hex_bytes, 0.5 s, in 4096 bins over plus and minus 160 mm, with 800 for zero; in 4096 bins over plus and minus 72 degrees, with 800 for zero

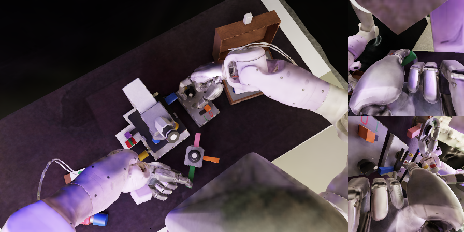R 50 830 218, -36 71 -60, 54 -37 -76, 32, tips -57 -74 198, -51 -111 196, -28 -76 100, -9 -79 93, 10 -87 83. L 48 866 -35, 91 3 -42, -6 100 -7, 20, tips -47 82 195, -47 111 195, -23 75 103, -3 77 97, 16 85 87. Camera 952, 0 98 20, 100 0 0

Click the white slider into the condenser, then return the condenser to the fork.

800800800800800800A338008008008008008008008008008008008008008008006017D68288564497DCF2E800800800800800800800800800800800800800800800
